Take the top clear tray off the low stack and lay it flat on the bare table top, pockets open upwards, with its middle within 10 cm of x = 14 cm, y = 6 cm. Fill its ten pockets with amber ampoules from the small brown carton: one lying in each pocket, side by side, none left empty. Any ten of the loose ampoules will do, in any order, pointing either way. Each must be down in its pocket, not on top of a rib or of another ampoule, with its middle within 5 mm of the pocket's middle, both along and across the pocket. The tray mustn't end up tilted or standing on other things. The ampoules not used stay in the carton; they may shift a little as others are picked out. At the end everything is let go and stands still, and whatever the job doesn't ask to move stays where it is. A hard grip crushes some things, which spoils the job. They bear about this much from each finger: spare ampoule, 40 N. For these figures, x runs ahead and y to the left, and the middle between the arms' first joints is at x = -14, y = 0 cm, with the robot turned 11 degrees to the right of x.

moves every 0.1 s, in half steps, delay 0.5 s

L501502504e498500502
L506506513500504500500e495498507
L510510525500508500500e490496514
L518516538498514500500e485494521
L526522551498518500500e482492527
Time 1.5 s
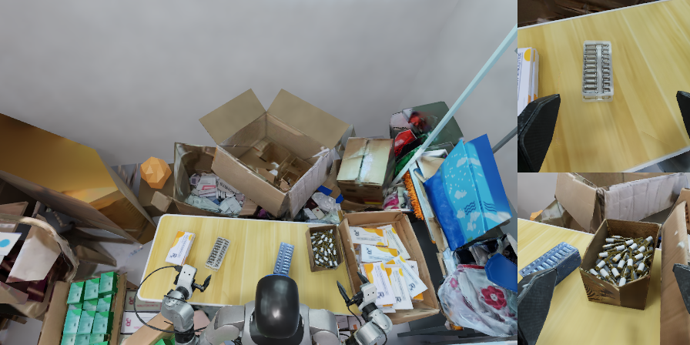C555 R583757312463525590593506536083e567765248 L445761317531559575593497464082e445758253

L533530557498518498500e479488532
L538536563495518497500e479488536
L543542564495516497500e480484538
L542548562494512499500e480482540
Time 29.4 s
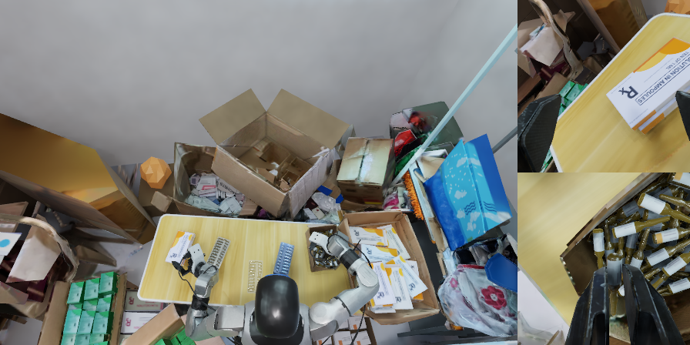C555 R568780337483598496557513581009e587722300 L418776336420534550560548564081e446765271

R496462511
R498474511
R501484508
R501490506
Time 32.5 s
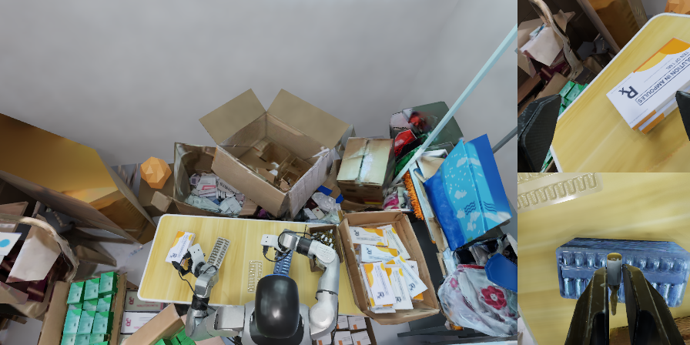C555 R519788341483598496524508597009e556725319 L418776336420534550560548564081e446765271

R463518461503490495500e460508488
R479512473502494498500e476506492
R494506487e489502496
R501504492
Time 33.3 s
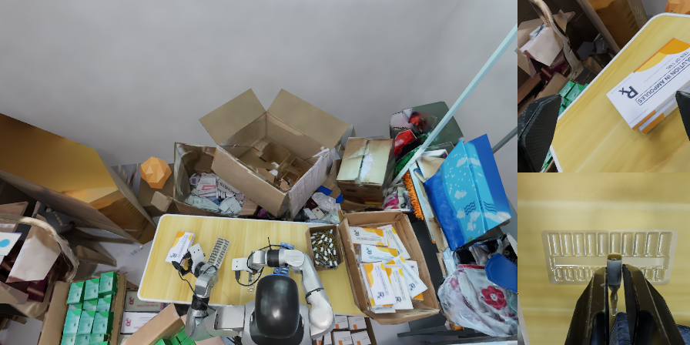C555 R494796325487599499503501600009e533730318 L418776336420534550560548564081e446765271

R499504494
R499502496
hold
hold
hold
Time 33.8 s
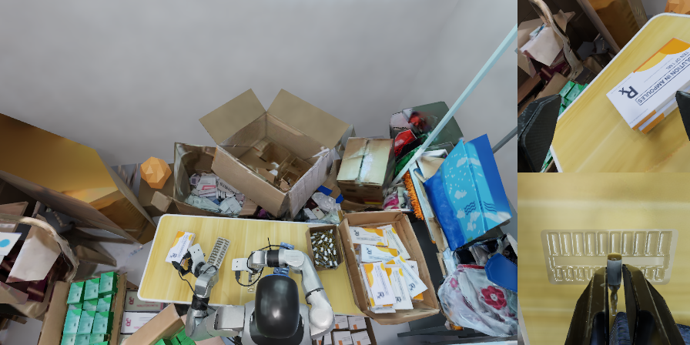C555 R494797325487599499503501600009e533730317 L418776336420534550560548564081e446765271

hold
R500510502
R501518504
R501524506
R501524508502502500500
R501522506
R501520506
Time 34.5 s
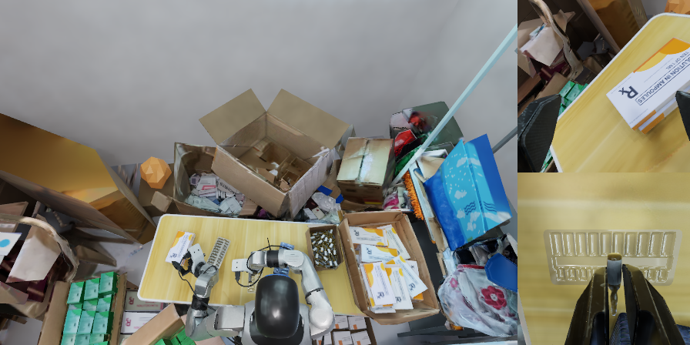C555 R494797324487599499503502600009e533730317 L418776336420534550560548564081e446765271

R501518508
R501518506
R501516506
R503514504500502500500
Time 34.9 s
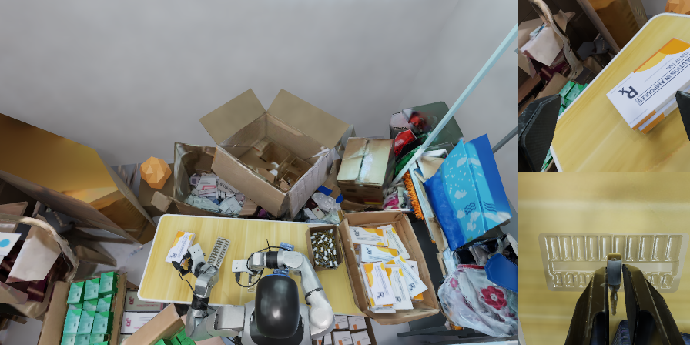C555 R494800324487599498504502600009e532732317 L418776336420534550560548564081e446765271

R503514506
R503514504
R501514506
R501512504
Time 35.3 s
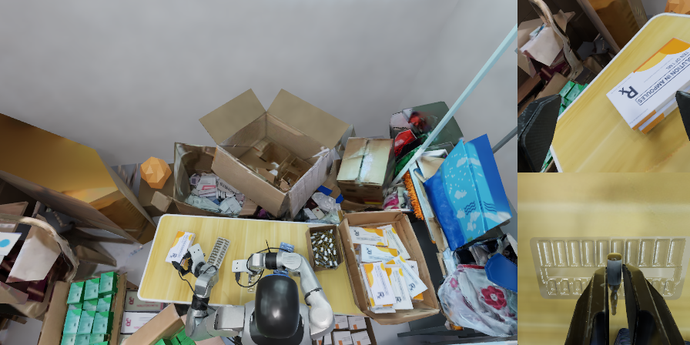C555 R493803325487599499504502600009e532734316 L418776336420534550560548564081e446765271

R503514504
R505512503
R502512502
R502512502
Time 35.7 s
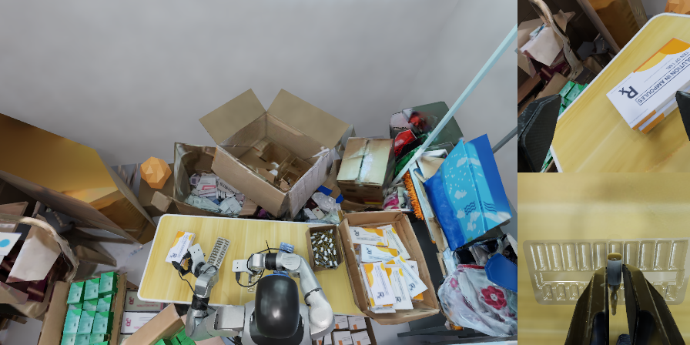C555 R493805326487599498505502600009e531735316 L418776336420534550560548564081e446765271

R502514502
R502510502
R502508502
R502506502
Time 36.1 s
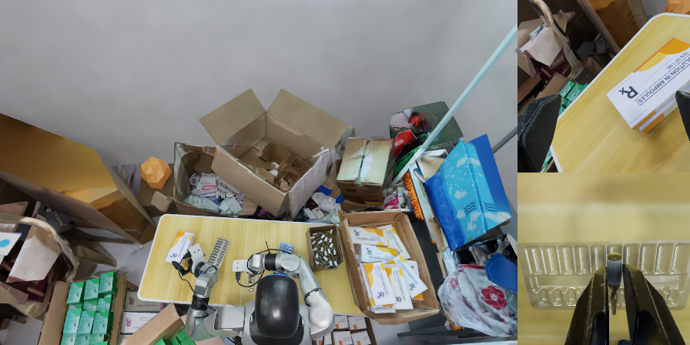C555 R493807326486599498505502600009e531736315 L418776336420534550560548564081e446765271

R502506500502500498514
R502504500502500498505
R504504501
R504504501
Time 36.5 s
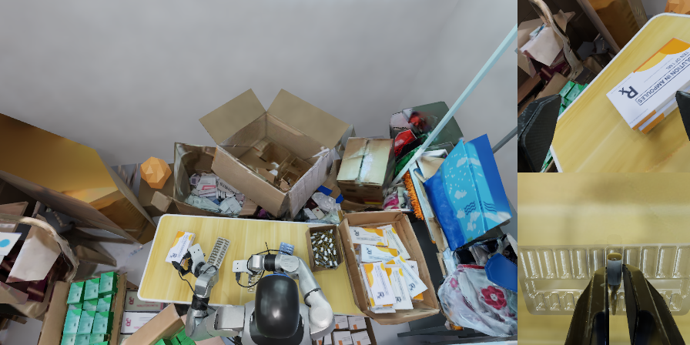C555 R493808326486599498505502600009e531737315 L418776336420534550560548564081e446765271

R502502502
hold
hold
hold
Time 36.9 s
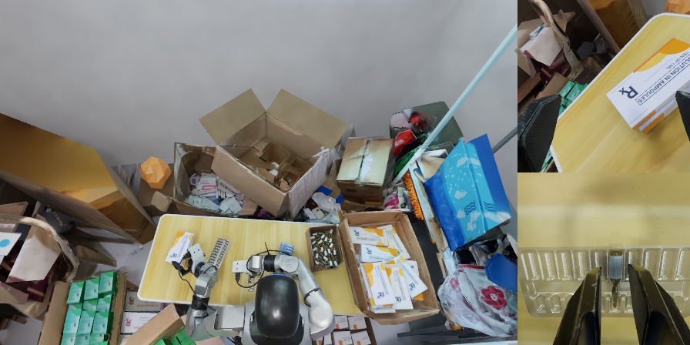C555 R493809326487599498505502600016e530737315 L418776336420534550560548564081e446765271

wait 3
R505494503498502500500e507496505
R516474512496508501500e520482513
R529444520492514503500e538460524
R537412516489518506500e553438530
R537390506485516508500e563424526
R537374492485512510500e567416516
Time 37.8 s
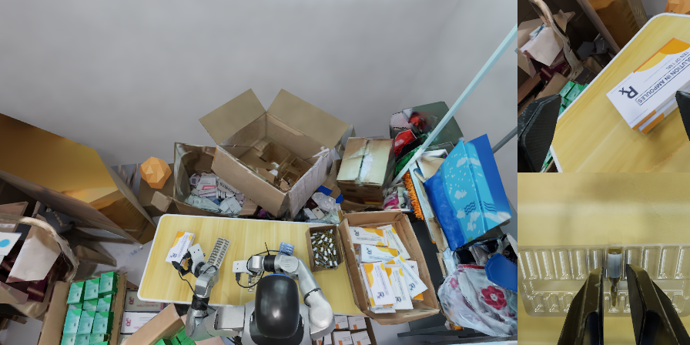C555 R494809326487599499505502600014e531737315 L418776336420534550560548564081e446765271

R536370482488508512500e568416505
R531380469490502512500e562424496
R523402466493498509500e549440490
R514432472495496507500e531460491
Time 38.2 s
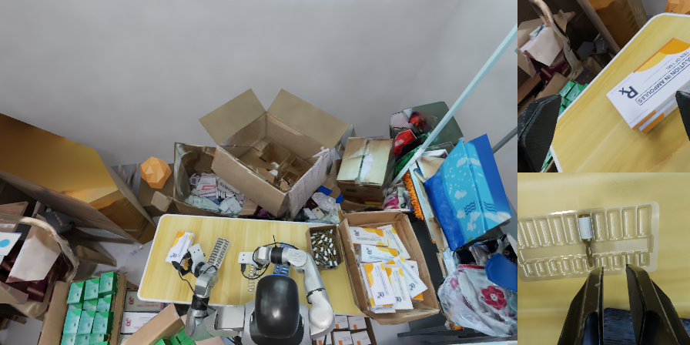C555 R501798332487599499515503599014e538730318 L418776336420534550560548564081e446765271

R501464482497496505500e513480494
R494484491
R493490495
R493490495
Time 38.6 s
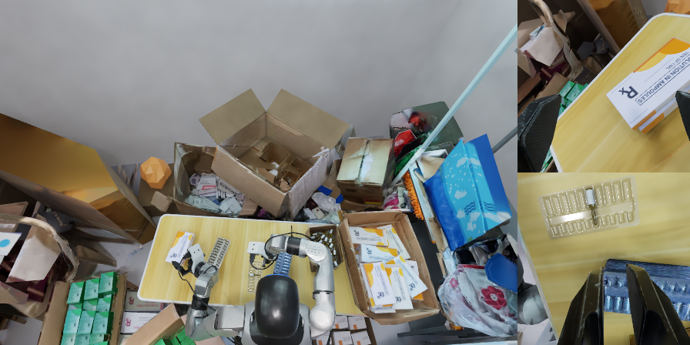C555 R509777331482598495521508597014e550716320 L418776336420534550560548564081e446765271

R493492497
R494492499
R496492501
R496494501
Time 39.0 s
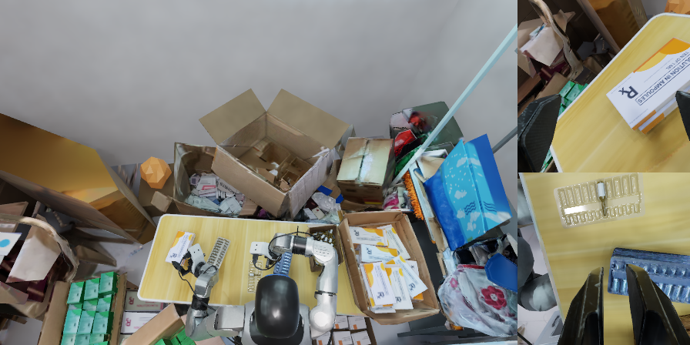C555 R511772329482598494519509598014e553712319 L418776336420534550560548564081e446765271

hold
hold
hold
R510502511500508500500e506502499
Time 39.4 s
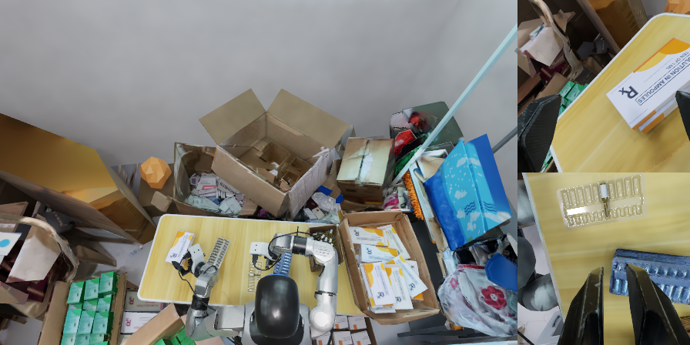C555 R511771329481598494519510598014e553712319 L418776336420534550560548564081e446765271

R537504539500530502500e528506498
R583510574500558502500e555512491
R636520594500584498500e576518484
R685526594499600494500e589520472
R724530572498608490500e591520461
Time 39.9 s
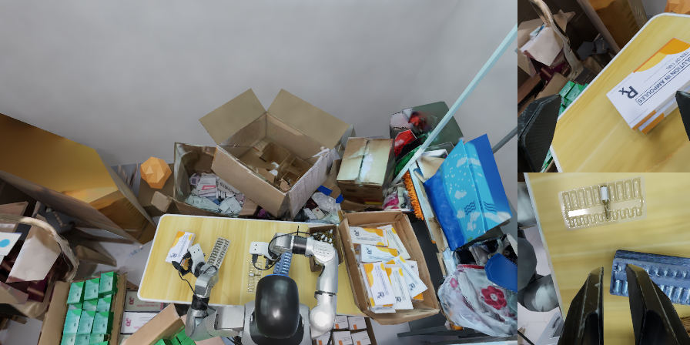C555 R510771329480598494519510598014e554712319 L418776336420534550560548564081e446765271

R741532539498608486500e586516452
R733528503497598482500e571512450
R693522478495578483500e552508455
R627514474494550487500e530506471
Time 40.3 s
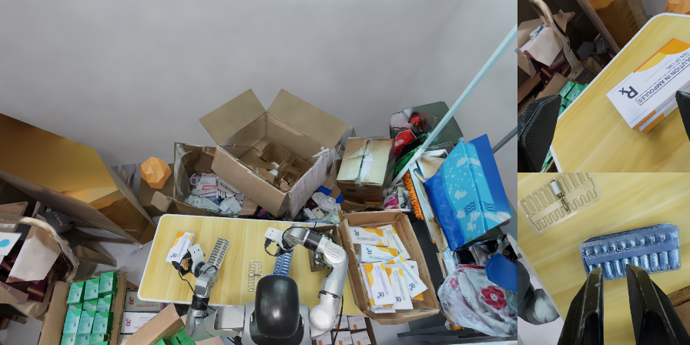C555 R527772342478597502554510583014e564713316 L418776336420534550560548564081e446765271

R560510482495522493500e512504488
R523508490497506496500
R513506494
R511506494
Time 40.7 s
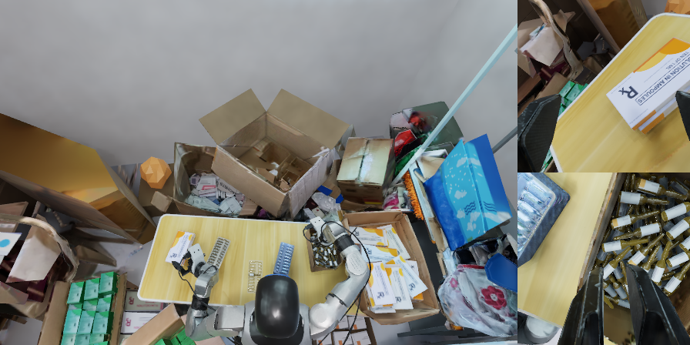C555 R568776348491599513594505533014e579716308 L418776336420534550560548564081e446765271

R508506497
R507506495
R507506495
R504504497
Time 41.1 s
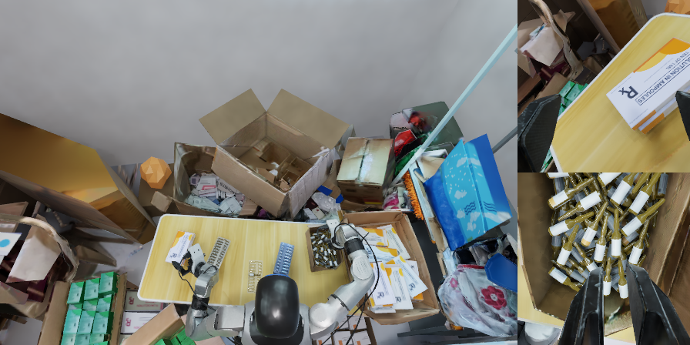C555 R579777346495599513598503518014e582716305 L418776336420534550560548564081e446765271

hold
hold
hold
hold
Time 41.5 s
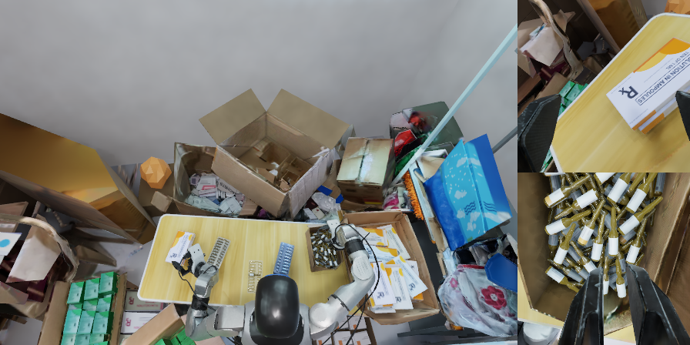C555 R579777346495599512598502518014e582716305 L418776336420534550560548564081e446765271

R500512502
R500524502
R501532504
R499532506
R499530508
R501530508
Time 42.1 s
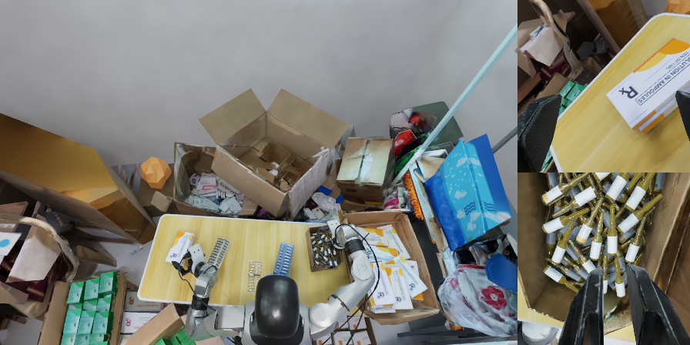C555 R580778345496599512598502518014e582717305 L418776336420534550560548564081e446765271

R501524508
R501526506
R501528504
R501526504
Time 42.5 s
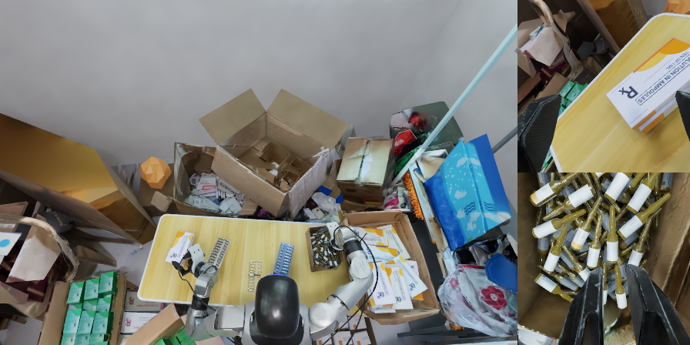C555 R580784346496599511598502518014e582719306 L418776336420534550560548564081e446765271

R501520504
R501516504
R500512502
R500508500
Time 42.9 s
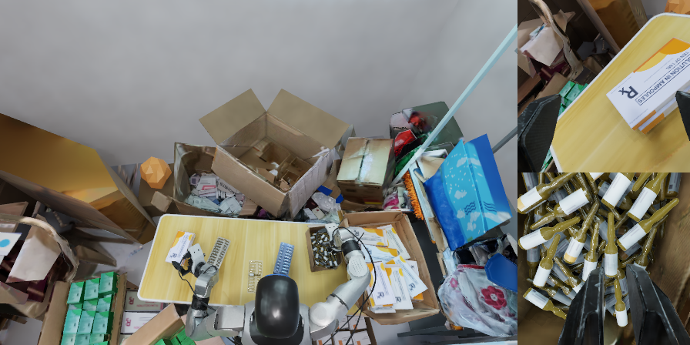C555 R580789347496599512598502518014e581722307 L418776336420534550560548564081e446765271

R498506498498500500495
R498506498498500500495
R497506496498500500493
R495506495498500500494
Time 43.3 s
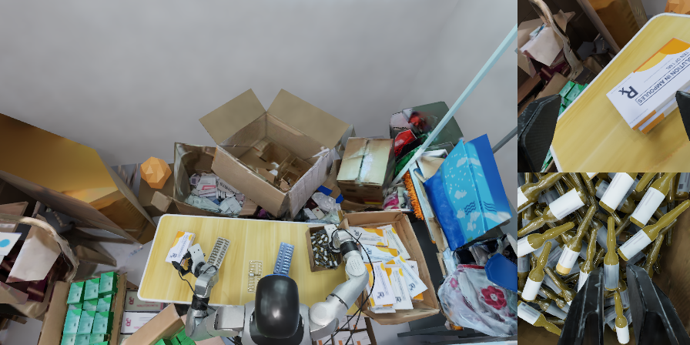C555 R580792347496599512598501517014e581724307 L418776336420534550560548564081e446765271

R495506495498500500495
R495506495498500500495
R495506495498500502495
R495492495498500502504
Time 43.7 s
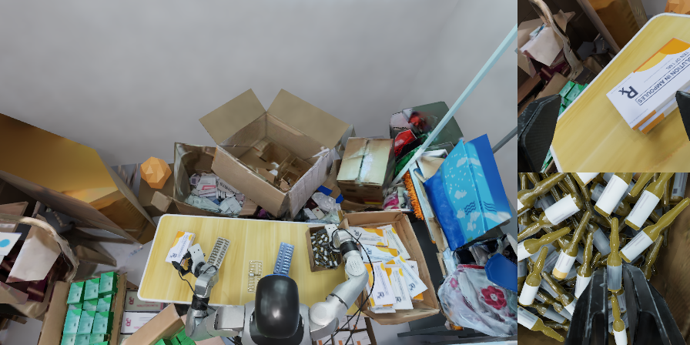C555 R580792348497599513599501517009e580725308 L418776336420534550560548564081e446765271

R497480494
R497476494
R497466505
R493462509
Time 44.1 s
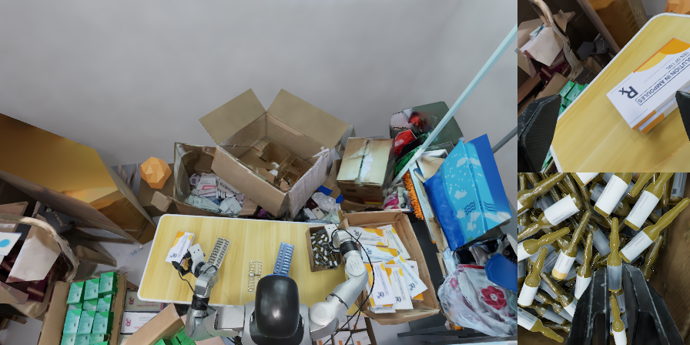C555 R581792348498599513599500517008e581725308 L418776336420534550560548564081e446765271

R493460509502498502500
R493460509
R495458509504498501500
R497460507
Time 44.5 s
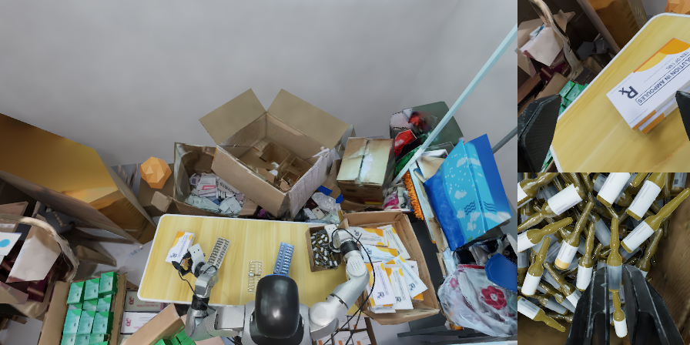C555 R580791346498599511598500517009e581723307 L418776336420534550560548564081e446765271

R497460507
R495464509
R494464511505498503500
R494464513506498501500
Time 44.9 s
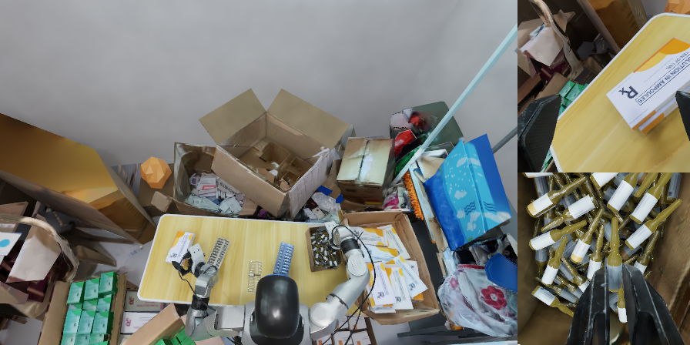C555 R579785348496599512598502519009e580720307 L418776336420534550560548564081e446765271

R494462513506498501500
R492462513
R492460515506498501500
R494462515506498501500
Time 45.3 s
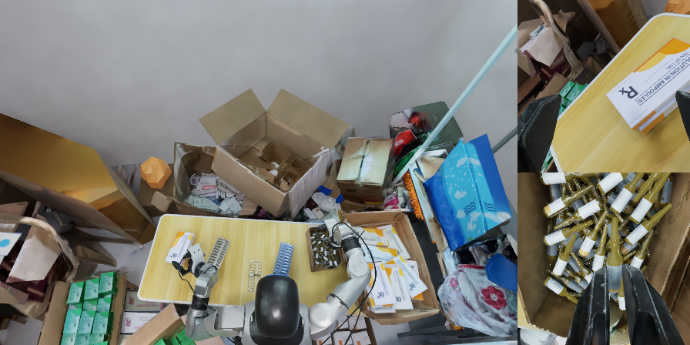C555 R578780348496599512598502520009e580718307 L418776336420534550560548564081e446765271

R492462513504496501500
R494466511
R499478508
R503488504
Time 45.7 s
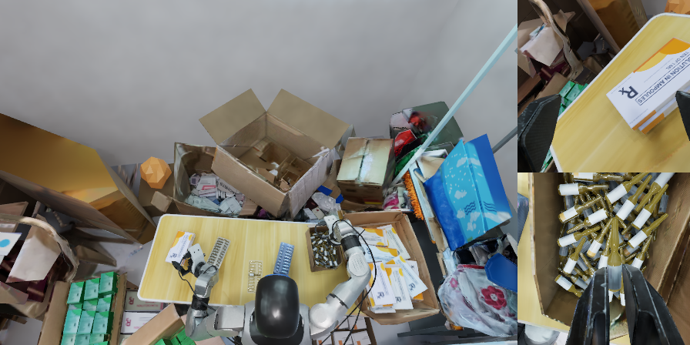C555 R576774350495599514598502521009e579715308 L418776336420534550560548564081e446765271

R503492504
R501492504
R501490504
R501490504
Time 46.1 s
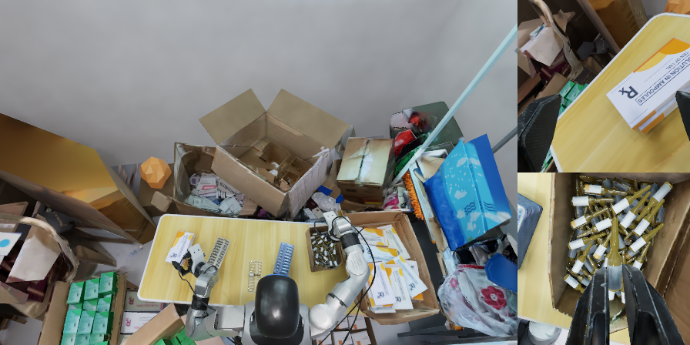C555 R575769352493599516597503523009e578713308 L418776336420534550560548564081e446765271

R501492504
R501496504
hold
hold
hold
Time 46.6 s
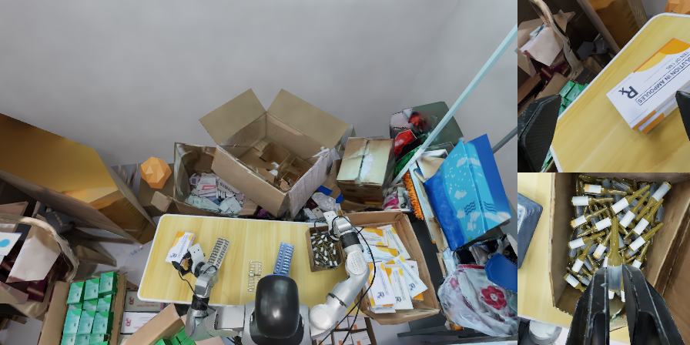C555 R575769352494599516597503523009e577712308 L418776336420534550560548564081e446765271

hold
R492504501502496500500e500502500
R475512506499486496500e491506509
R443526511497470494500e477512522
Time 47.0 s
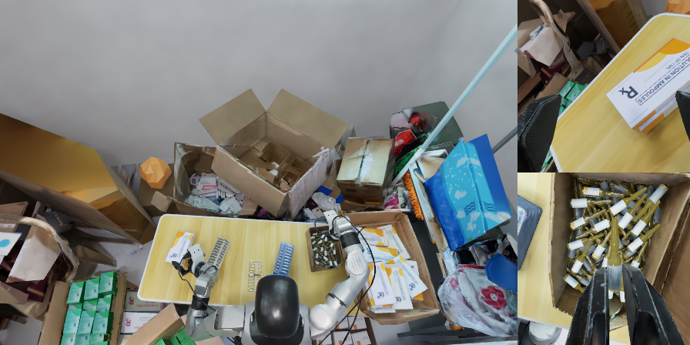C555 R575768352494598516597502523009e577712309 L418776336420534550560548564081e446765271

R413542512494456491500e461520533
R392554509494444489500e449526538
R368564501494434489500e436532541
R352568487496428490500e427536536
R343572468497424492500e420538531
R340570450495422497500e416540521
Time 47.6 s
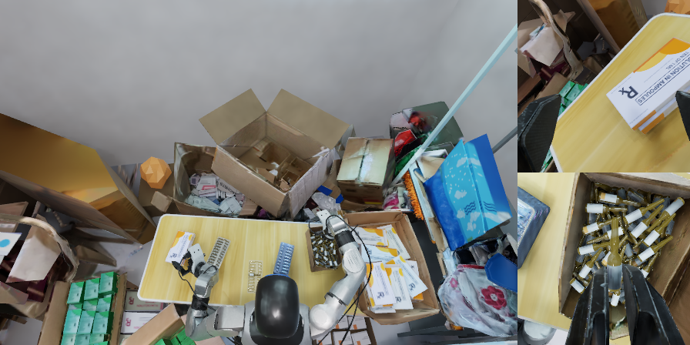C555 R568770354495599515594500535009e574713311 L418776336420534550560548564081e446765271

R344564434496422501500e417540513
R356556420497428505500e424538504
R369548413497434507500e431534497
R391538416497444509500e440528493
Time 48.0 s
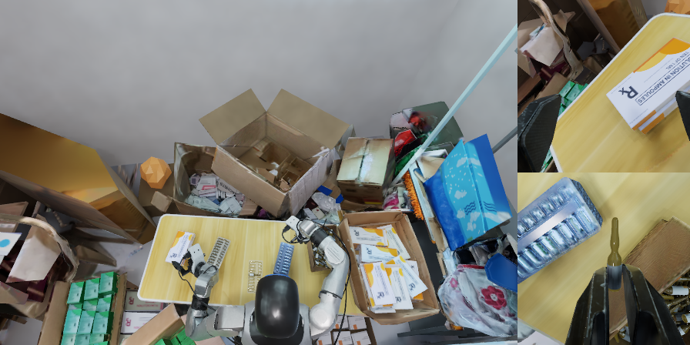C555 R543782353495600509571497570009e562719318 L418776336420534550560548564081e446765271

R420528430497458509500e456522493
R452518453497474507500e475514494
R478510475498488502500e487510496
R492504489
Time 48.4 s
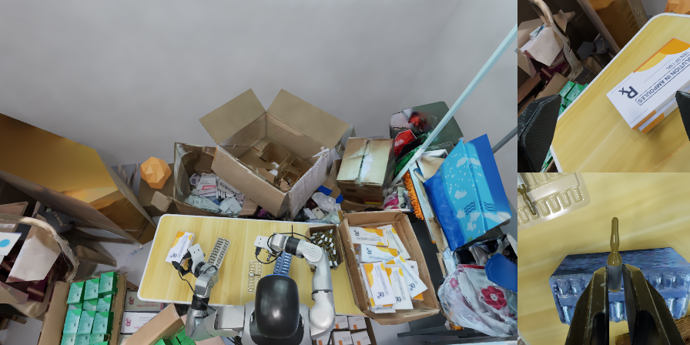C555 R514792341492600503530500595009e547725320 L418776336420534550560548564081e446765271

R497504492
R497504492
R497504492
R499502494
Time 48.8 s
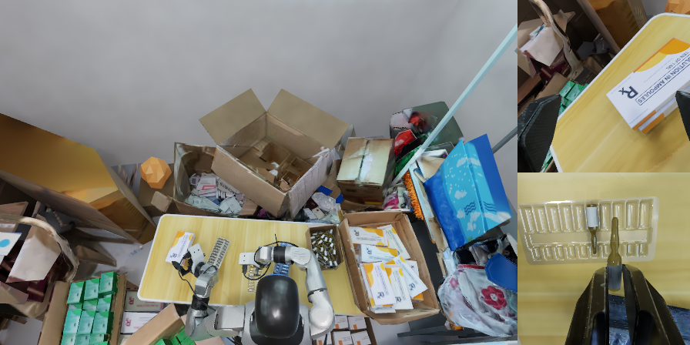C555 R501797330488599500507501600009e539728319 L418776336420534550560548564081e446765271

R499502494
R499502496
hold
hold
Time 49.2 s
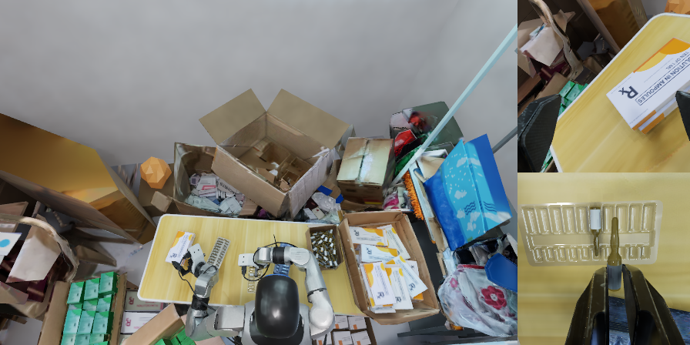C555 R500797330488599500506501600009e538729319 L418776336420534550560548564081e446765271

hold
R500508500
R500516500
R498522502
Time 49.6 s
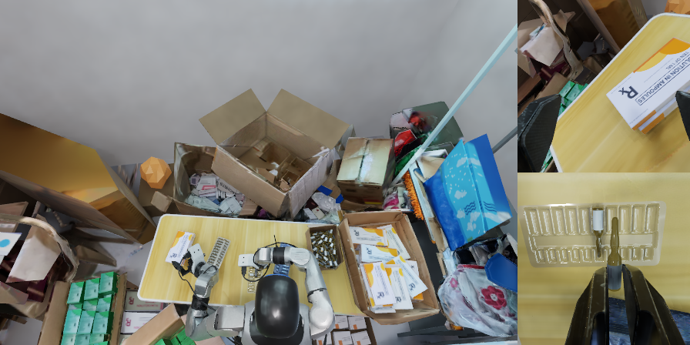C555 R500797329488599499506501600009e538729319 L418776336420534550560548564081e446765271

R500522502
R500520502
R500516502
R500516502
R500514502
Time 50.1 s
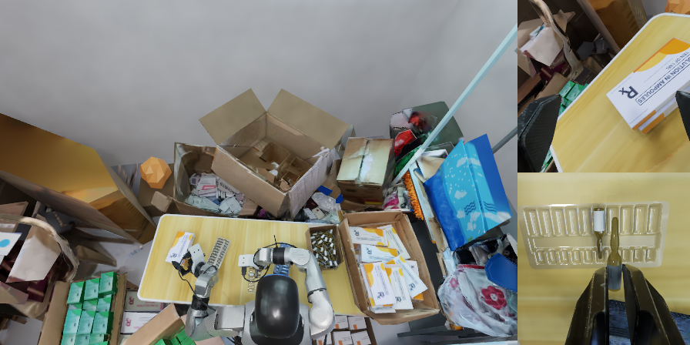C555 R500799329488599499506502600009e538730319 L418776336420534550560548564081e446765271

R500514500
R500512500
R500512500
R500512500
